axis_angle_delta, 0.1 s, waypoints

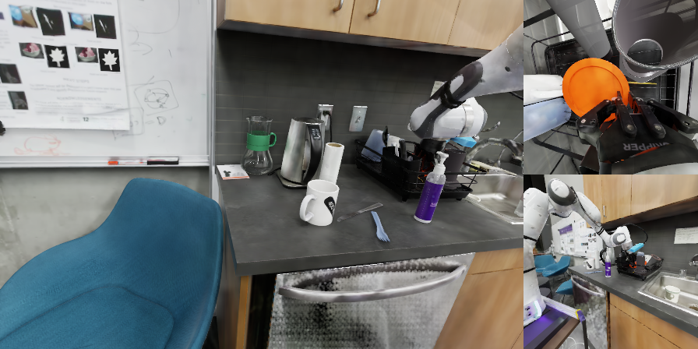R 549 -467 81, 19 -29 -94, -84 45 -31, 21. Camera 105 572 410, 75 -54 -38, -55 -83 8

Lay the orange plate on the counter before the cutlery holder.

position: -0.6 0.3 -0.2; rotation: 0.64 0.58 0.51 0.7; gripper: 0.0
